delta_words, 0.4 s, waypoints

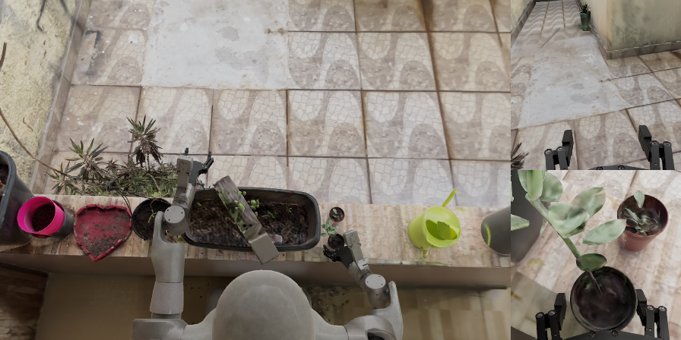R 299 1356 249, -29 68 68, 92 0 39, 71. L -183 1141 509, 16 25 96, 99 1 -17, 71. Camera 1398, 1 93 37, 100 -1 0

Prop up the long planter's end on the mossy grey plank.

R left 1 down 1 away 4 tipaway 0 close 25
